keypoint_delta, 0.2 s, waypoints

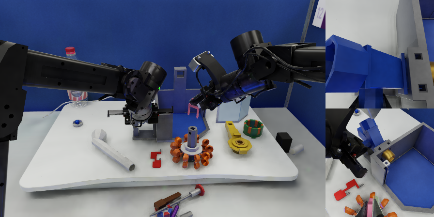R 81 293 574, -67 57 48, 59 1 81, 4. L -61 385 640, -4 70 71, 100 0 6, 22. Camera 465, 0 48 88, 100 0 0

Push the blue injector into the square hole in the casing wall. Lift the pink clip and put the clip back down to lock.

R500500500502500504497500497 L504498500480502498524502500
